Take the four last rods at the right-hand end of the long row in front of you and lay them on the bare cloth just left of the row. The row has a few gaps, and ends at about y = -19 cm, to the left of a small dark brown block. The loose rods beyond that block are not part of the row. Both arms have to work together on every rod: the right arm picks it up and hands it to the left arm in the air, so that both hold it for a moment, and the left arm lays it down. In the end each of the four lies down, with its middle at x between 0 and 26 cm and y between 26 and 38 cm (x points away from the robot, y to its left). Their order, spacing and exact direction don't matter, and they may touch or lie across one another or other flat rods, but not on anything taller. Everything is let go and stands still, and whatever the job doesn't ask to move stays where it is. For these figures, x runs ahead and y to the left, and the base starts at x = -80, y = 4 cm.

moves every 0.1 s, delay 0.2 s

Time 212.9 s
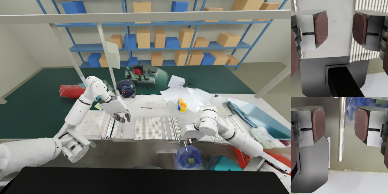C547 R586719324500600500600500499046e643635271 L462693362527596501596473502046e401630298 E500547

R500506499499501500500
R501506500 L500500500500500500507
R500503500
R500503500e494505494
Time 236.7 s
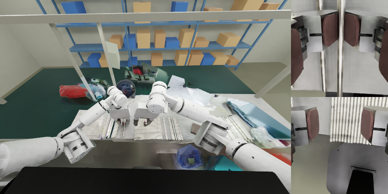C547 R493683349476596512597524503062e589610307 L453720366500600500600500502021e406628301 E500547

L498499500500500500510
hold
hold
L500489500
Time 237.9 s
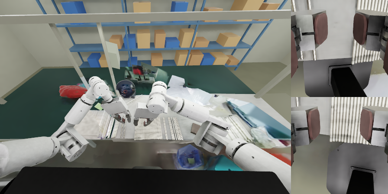C547 R493683349476596512597524503062e589610307 L462694362526597501597474502044e398628300 E500547

hold
hold
L500500499500500500506
L500500500
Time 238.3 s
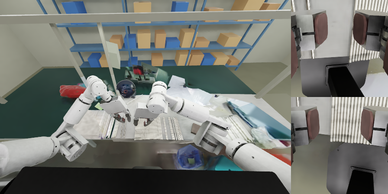C547 R493683349476596512597524503063e589610307 L462693362527596501596473502046e398628300 E500547

hold
L500499500500500500508
hold
hold
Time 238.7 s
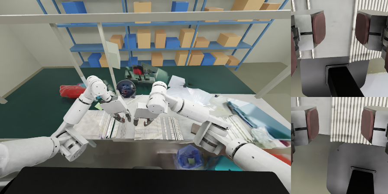C547 R493683349476596512597524503063e589610307 L462693362527596501596473502048e398628300 E500547

L500500500500500500507
hold
hold
L500500500500500500506
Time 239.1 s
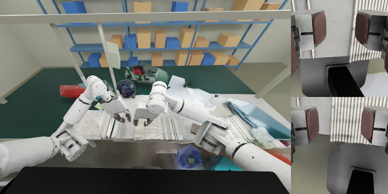C547 R493683349476596512597524503063e589610307 L462693362527596500596473502045e398628300 E500547

hold
hold
hold
hold
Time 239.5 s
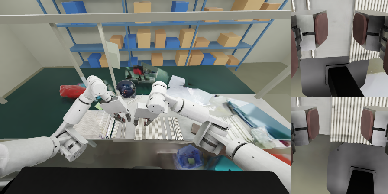C547 R493683349476596512597524503062e589610307 L462693362527596500596473502045e398628300 E500547

hold
hold
hold
hold
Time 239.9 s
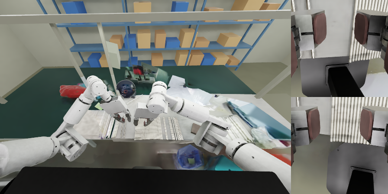C547 R493683349476596512597524503061e589610307 L462693362527596500596473502048e398628300 E500547

hold
L500499500500500500505
hold
hold
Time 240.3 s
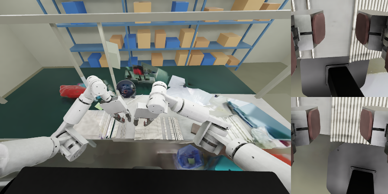C547 R493683349476596512597524503062e589610307 L462693362527596500596473502047e398628300 E500547

L500500500500500500506
hold
hold
L500500500500500500506
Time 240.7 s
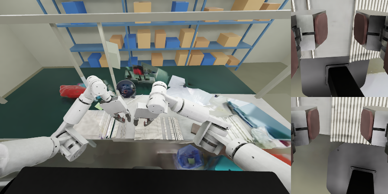C547 R493683349476596512597524503063e589610307 L462693362527596500596473502044e398628300 E500547

hold
hold
L500500500500500500508
hold
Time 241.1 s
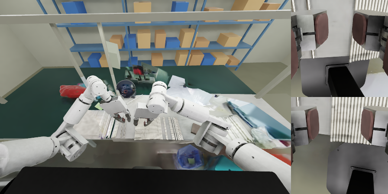C547 R493683349476596512597524503064e589610307 L462693362527596500596473502041e398628300 E500547

hold
L500500500500500500506
hold
hold
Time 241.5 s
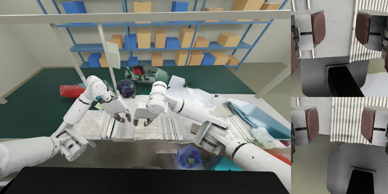C547 R493683349476596512597524503063e589610307 L462693362527596500596473502049e398628300 E500547

L500499500500500500505
hold
hold
hold
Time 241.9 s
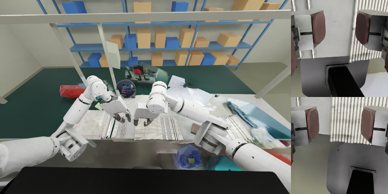C547 R493683349476596512597524503062e589610307 L462693362527596500596473502046e398628300 E500547

hold
hold
hold
L500500500500500500505
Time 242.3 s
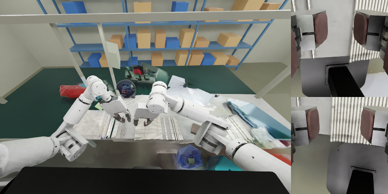C547 R493683349476596512597524503062e589610307 L462693362527596500596473502044e398628300 E500547

hold
hold
L500500500500500500507
hold
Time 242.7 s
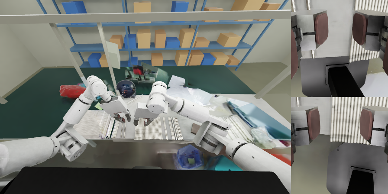C547 R493683349476596512597524503062e589610307 L462693362527596500596473502045e398628300 E500547

hold
L500500500500500500508
hold
hold
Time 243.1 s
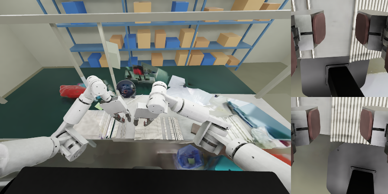C547 R493683349476596512597524503062e589610307 L462693362527596500596473502048e398628300 E500547

L500500500500500500507
hold
hold
L500500500500500500506
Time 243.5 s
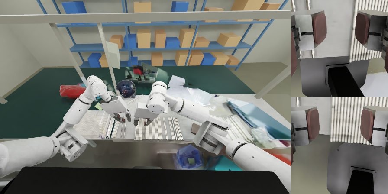C547 R493683349476596512597524503063e589610307 L462693362527596500596473502044e398628300 E500547

hold
hold
R508504509501501500500e507504499 L500500500500500500505
R532516532503502500500e525514496
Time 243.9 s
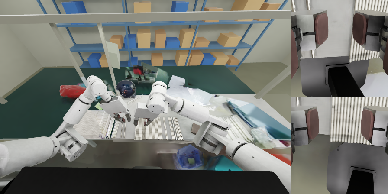C547 R493683349476596512597524503063e590611307 L462693362527596500596473502044e398628300 E500547

R566532557507503499500e548525490
R602545572510504497500e568532481
R632550572512504493500e578532472
R650547562513504488500e578527465
